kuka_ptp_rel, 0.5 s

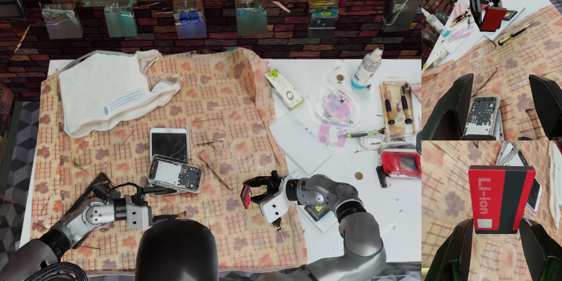R joints -62 -80 75 18 8 -56 22, 263 -140 105, 20 78 -60, 68 32 65, 38. L joints -50 80 -66 -11 -34 -34 -30, 229 46 137, 13 -94 -30, -87 4 -50, 52. Camera -5 -28 1027, 40 -2 -92, -4 -100 0

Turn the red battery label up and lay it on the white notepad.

R: PTP_REL {A1 -10.45, A2 -2.79, A3 2.59, A4 -3.74, A5 -10.74, A6 21.68, A7 21.61}
R: GRIP(0.0)
L: PTP_REL {A1 -12.08, A2 14.96, A3 1.40, A4 -9.11, A5 -20.00, A6 32.93, A7 -16.85}
L: GRIP(53.8)
